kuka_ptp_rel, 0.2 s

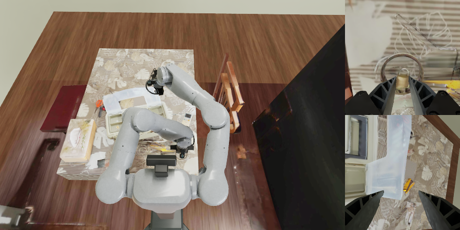R joints 25 -81 -21 -58 43 21 54, 588 77 337, 40 37 -84, 83 23 50, 54. L joints -24 -105 45 -95 -26 -3 -42, 287 -95 45, 0 0 -100, 0 100 0, 19. Camera -165 -40 1253, 52 0 -86, 1 -100 0

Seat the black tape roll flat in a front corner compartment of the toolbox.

R: GRIP(54.3)
L: PTP_REL {A1 1.34, A2 -1.56, A3 0.07, A4 1.43, A5 -0.18, A6 0.67, A7 -0.02}
L: GRIP(0.0)
